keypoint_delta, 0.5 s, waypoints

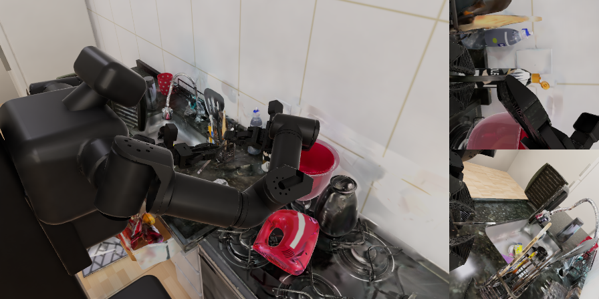R 7 666 918, -72 42 56, 66 67 34, 31. L -26 706 908, 88 16 45, 46 0 -89, 10. Camera 890, 0 61 79, 100 1 0

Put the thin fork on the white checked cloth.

R511494491496496499502502502 L490512494495502509505502491
